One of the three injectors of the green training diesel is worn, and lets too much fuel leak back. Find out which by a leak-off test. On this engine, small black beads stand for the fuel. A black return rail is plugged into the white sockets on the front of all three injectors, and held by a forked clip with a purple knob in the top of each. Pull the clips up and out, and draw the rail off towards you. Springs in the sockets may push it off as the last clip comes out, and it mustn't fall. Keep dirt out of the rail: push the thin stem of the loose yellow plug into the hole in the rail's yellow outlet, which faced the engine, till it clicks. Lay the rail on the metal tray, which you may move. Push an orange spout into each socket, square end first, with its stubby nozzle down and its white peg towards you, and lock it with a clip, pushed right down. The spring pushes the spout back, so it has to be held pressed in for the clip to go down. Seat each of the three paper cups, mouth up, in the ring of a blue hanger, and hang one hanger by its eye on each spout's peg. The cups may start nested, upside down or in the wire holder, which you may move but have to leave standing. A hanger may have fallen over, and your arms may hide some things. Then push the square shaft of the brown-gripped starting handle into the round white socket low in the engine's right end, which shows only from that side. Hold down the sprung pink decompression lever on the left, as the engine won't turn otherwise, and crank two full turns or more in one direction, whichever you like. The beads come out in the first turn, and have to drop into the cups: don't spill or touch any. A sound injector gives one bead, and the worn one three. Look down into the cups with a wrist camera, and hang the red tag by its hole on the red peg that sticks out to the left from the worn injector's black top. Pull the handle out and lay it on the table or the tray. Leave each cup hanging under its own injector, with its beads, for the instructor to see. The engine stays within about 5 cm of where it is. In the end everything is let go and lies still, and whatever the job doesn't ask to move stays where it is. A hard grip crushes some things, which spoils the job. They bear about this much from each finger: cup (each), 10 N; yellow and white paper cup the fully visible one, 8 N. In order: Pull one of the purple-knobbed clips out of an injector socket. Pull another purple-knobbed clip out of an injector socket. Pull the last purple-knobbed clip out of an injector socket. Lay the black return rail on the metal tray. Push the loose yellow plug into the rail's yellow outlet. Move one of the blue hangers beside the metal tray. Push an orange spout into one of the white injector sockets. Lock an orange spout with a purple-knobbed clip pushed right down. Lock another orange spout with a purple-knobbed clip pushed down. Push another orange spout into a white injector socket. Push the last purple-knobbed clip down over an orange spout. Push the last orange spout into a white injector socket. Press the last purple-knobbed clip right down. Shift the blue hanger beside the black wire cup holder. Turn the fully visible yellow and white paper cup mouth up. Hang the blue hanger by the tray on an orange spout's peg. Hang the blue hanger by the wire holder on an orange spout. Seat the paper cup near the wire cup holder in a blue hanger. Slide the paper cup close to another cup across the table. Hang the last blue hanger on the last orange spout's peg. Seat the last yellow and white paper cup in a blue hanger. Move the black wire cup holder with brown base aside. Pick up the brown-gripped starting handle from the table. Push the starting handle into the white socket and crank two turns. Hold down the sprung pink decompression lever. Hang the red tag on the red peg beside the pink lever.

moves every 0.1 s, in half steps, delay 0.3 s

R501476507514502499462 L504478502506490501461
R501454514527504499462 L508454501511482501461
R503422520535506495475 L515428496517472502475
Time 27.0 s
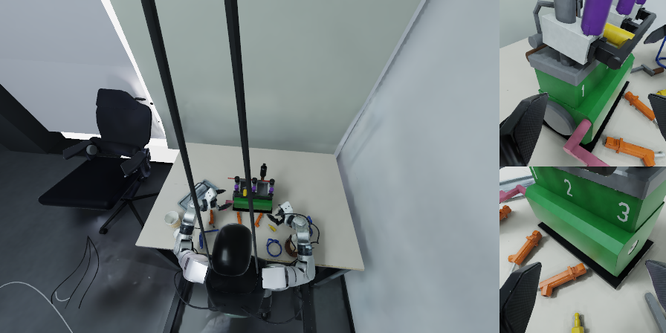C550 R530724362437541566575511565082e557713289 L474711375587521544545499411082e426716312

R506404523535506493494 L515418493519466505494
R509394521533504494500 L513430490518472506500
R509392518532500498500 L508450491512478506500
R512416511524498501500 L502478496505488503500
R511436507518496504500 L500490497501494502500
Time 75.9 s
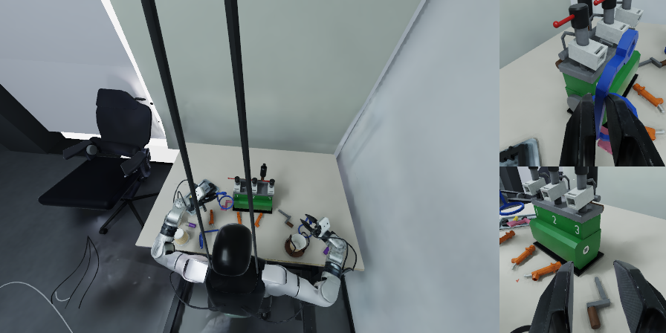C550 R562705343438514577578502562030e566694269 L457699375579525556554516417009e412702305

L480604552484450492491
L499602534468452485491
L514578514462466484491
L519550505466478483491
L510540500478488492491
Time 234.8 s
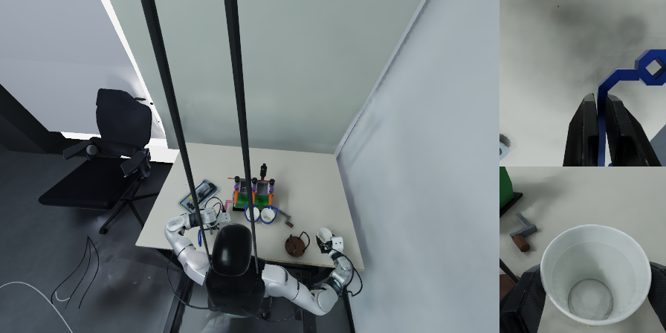C550 R591731331485535592599501515069e562701264 L455745345502600502525501403007e422687323

R474450544507484515500 L543470512518492465494
R449428558507472525500 L565454515526490446494
R432424556506464533500 L580442518533490436494
R416426546501458540500 L580432521538488429494
R409430534499458544500 L583426521538486426494e463514447
R401438517495460542500 L577424520540484425494e468512446
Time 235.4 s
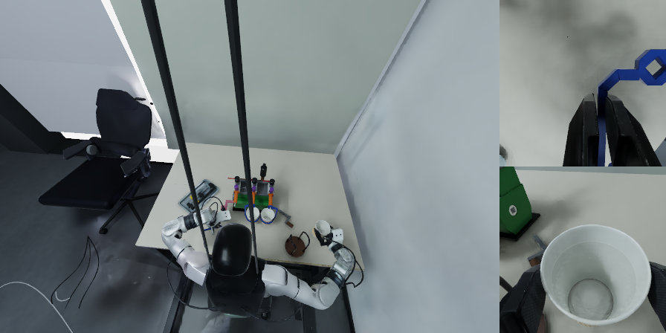C550 R586721340472529592596508527069e564699268 L462741347522597512532505405007e419690319

R389440509494460541500 L578424518539484423494
R378446497495462532500 L571424515540482425494
R373448491497466525500 L566416519544480427494
R371460482500472513500 L558412518545478428494
R370468478501476504500 L551408519548478429494
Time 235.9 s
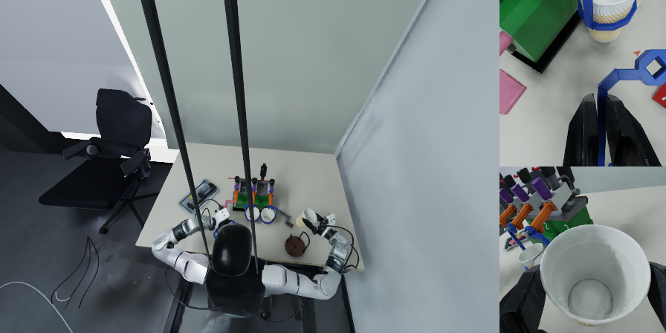C550 R563705346437516576575537555069e566694273 L478728351565563543551506414007e412697307

R369482473504476492500 L541404513548478432494
R368488472506476485500 L535402508549480433494
R371500472510474477500e497518505 L523420500540488448494
R371506472510472474500e501514520 L516438498530492461494
R373516475511470469500 L506470495516496482494
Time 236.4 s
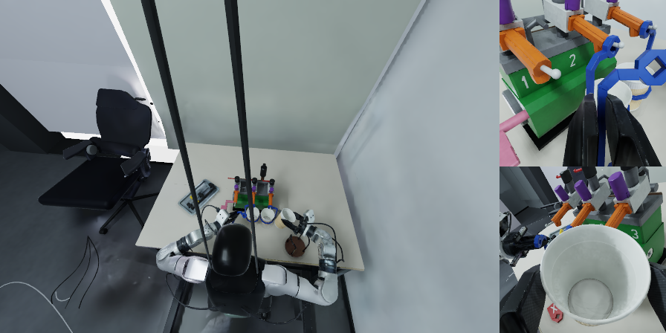C550 R538700342425516564564539566069e566694270 L488711355574512566566501425007e414710300

R376528476508468465500 L507488492505500491494
R404524482506474475500 L504498492
R432520488503480485500 L504502492
R467514493499492493500 L504502492
R486506498 L504502492
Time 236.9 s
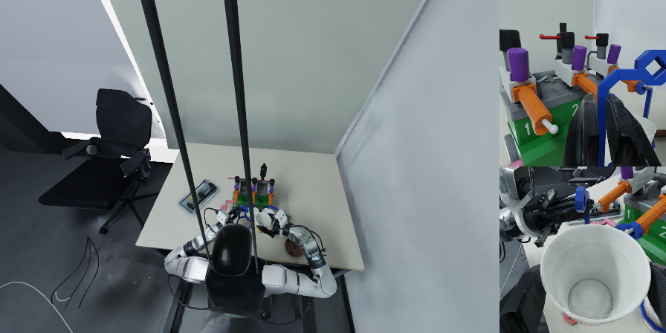C550 R510701337417530547553518583069e566693276 L489701356570485570571499429007e419718299

L504502492
L503500495
R501498504 L503498495
R501498504
R501498504
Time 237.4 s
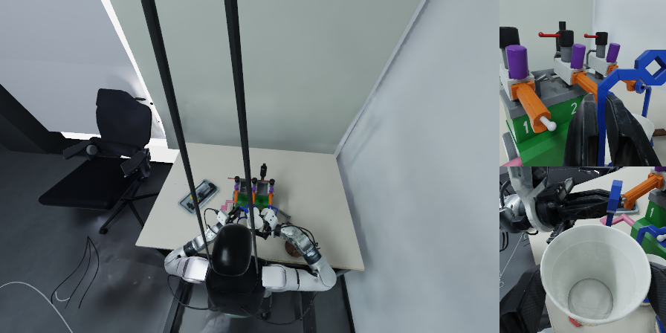C550 R504703335416535542549514586069e567691281 L490701356570485570570498429007e419718299

R501498504
R502498503
hold
hold
hold
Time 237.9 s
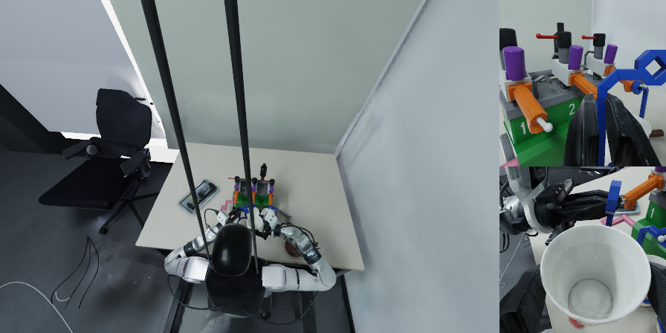C550 R503703335416534542549515586069e567691281 L490701355570485569570498429007e419718299

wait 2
R495506504
R489510509
R489512512499500498500
R492512512
R482510519
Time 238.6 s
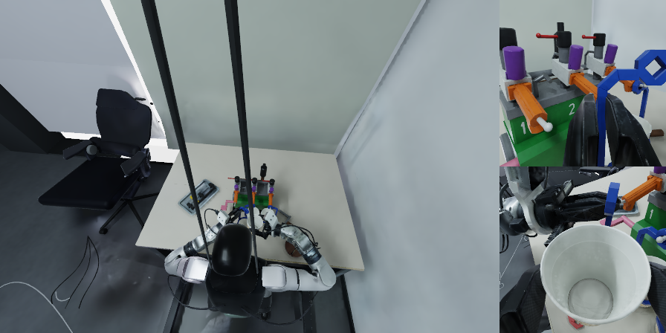C550 R503703336416534542549514586069e567692282 L490701355570485570570498429007e419718299

R472508530
R473510527497500500500
R479514522500502503500
R485514517506502508500
R486506514516504513500
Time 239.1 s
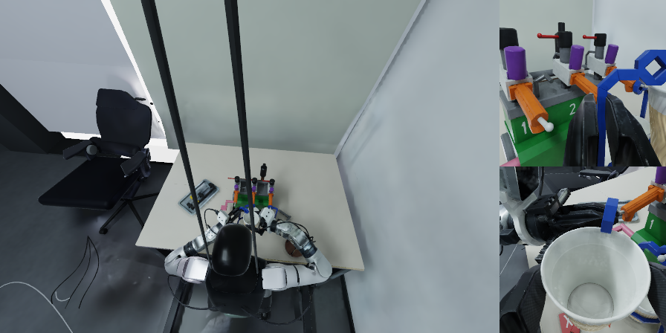C550 R499703341415532542548513587069e565694288 L490701355570485570570498429007e419718299

R492500509513502510500
R496496501508500504500
R496494498
R498498497
R496498495
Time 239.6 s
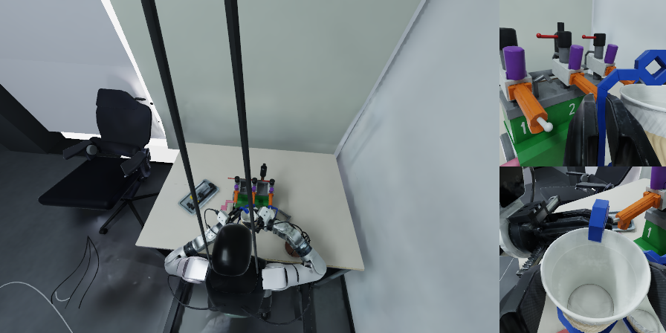C550 R496705344415525546550512586069e563700290 L490701355570485570570498429007e419718299

R498498497
R498498497
hold
hold
hold
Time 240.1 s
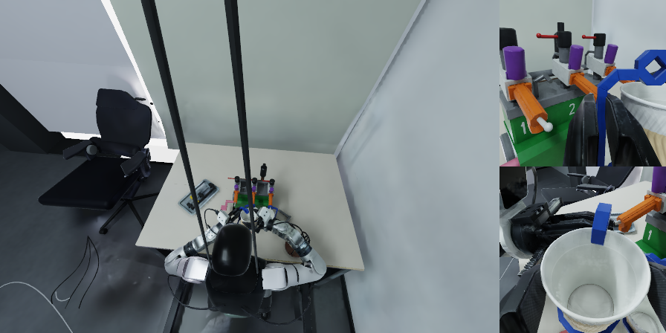C550 R496705344414524546549512586069e563701290 L490701355570485570570498429007e419718299

hold
R501502502505502506500
R501504502508502514500
R500518500511502517500
R497528500512502511500
R494540502502500499500
R491544502493498491500
R488554502483496485500
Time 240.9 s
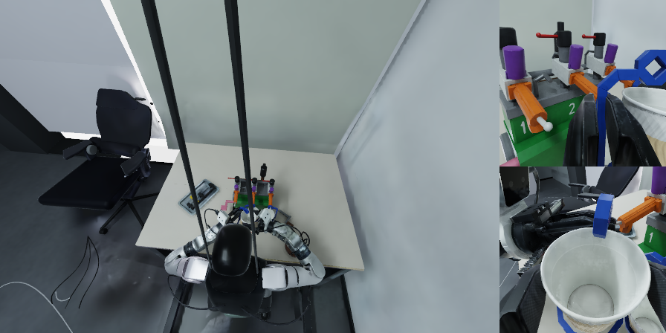C550 R496707344413516547549511586069e562704288 L490701355570485570570498429007e419718299

R487566500478496482500
R490550500483498485500
R496530498489500493500
R502512499496502498514
R500506500497502500514
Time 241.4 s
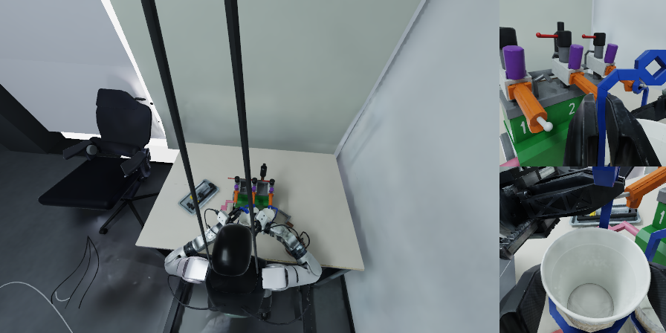C550 R493716344414525544548513587069e561707289 L490701355570485570570498429007e419718299

R500504500497500500508
R499504498
hold
hold
hold
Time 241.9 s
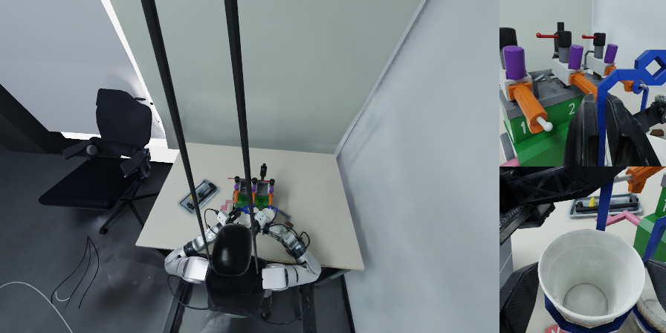C550 R494719344415529544549514586082e561707289 L490701355570485570570498429007e419718299

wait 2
R524492489
R547484476
R562472469
R559460468507498505500
R536466481508498504500
R513472494508498504500
R498482501507498502500
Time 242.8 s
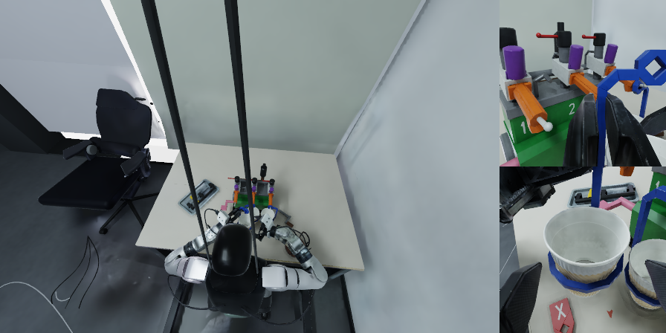C550 R502719340416532544550516585082e564702283 L490701355570485570570498429007e419718299

R500492500
R500494500
R500494500
R499496498
hold
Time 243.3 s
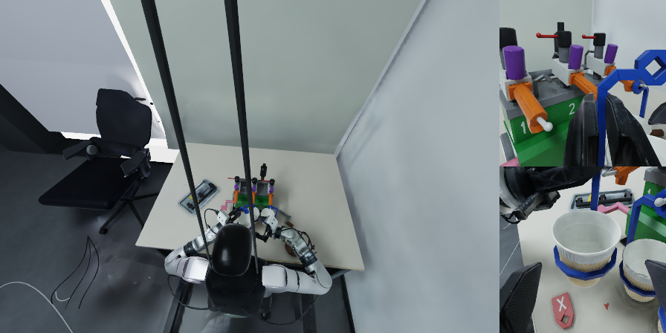C550 R505715338415529544549514586082e565699279 L490701355570485570570498429007e419718299

hold
hold
hold
R532496508504506505500 L477510493503484498494
R564490516508512507500 L453522486506468495494
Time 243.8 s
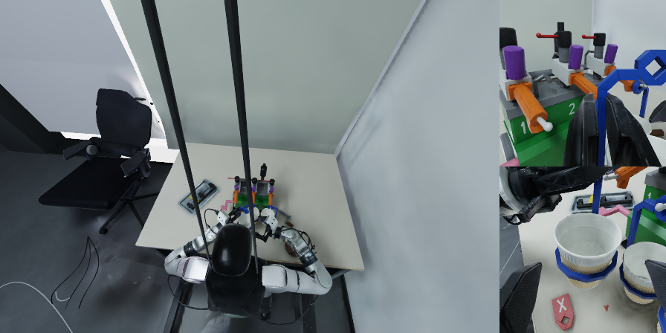C550 R505715338415529544549514586082e565698277 L490701355570485570570498429007e420719296

R601484525512518506500 L443532486511450494494
R619478528517522502500 L445532492515440493494
R628476526518524501500 L446534509518432496494
R631474524519524498500 L445540523516430500494
R630472519517524499500 L457532526512442503494
R632472518514524499500 L470528524508456504494
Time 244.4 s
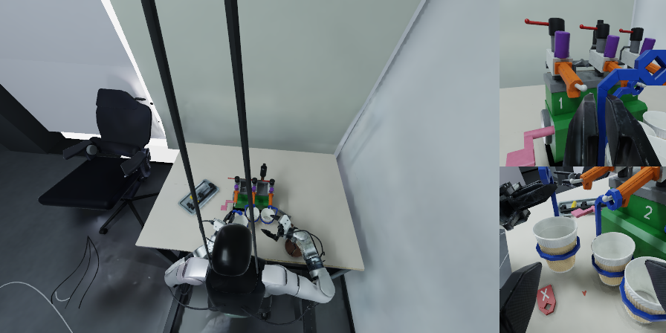C550 R522713341419523554557513581082e565697272 L479707354543479588589496455007e422723287

R631470511513528500500 L489516512504478505494
R632470505512530498500 L500508503500492503494
R606474498509524498500 L505504496
R582482494506520498500 L506504498
R545490495504510499500 L506500495
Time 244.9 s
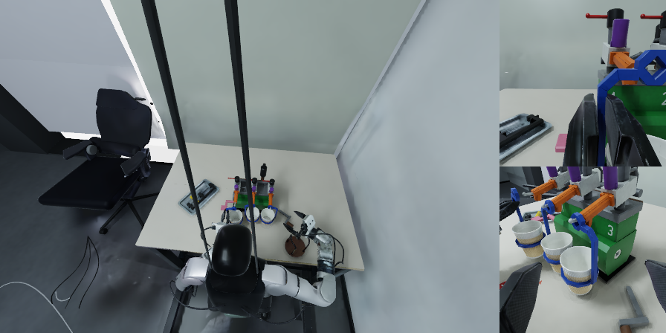C550 R549708344430516570571505570082e565697269 L470713359510473596599499490007e431729285

R522494498 L506500495
R507498499 L506500495
R504500499 L503500498
hold
hold
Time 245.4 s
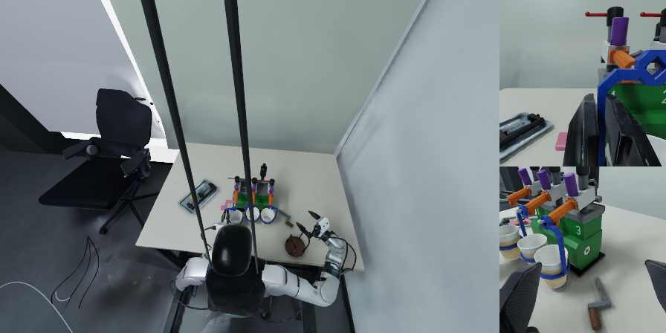C550 R562705344438513577578502563082e565696269 L471713359510474596599499490007e431729285

hold
hold
hold
hold
L502500506503500500494
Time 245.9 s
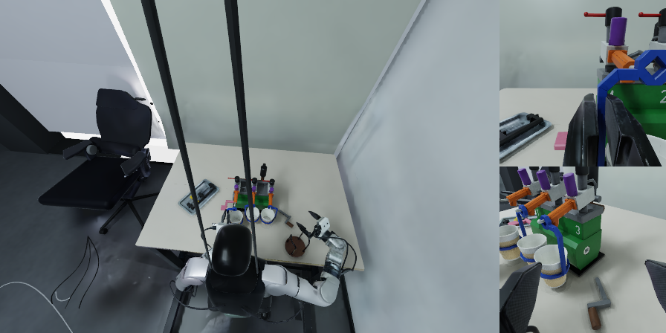C550 R562705343438514577578502563082e565696269 L471713359510474596599500490007e431729285

L502498512504498502494
L502498512
L499498508
L499500508
L498500514
L498502517
L498504517
L498504517
